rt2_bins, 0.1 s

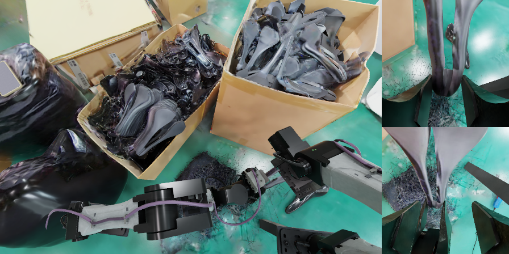R 187 -272 452, 12 -41 -90, -84 -53 13, 74. L 165 -212 349, 41 -86 -29, -84 -49 25, 40. Camera 96 10 1063, 37 9 -93, 10 -99 -5

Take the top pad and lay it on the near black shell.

0 128 129 128 127 127 127 37 127 126 128 128 128 128 255
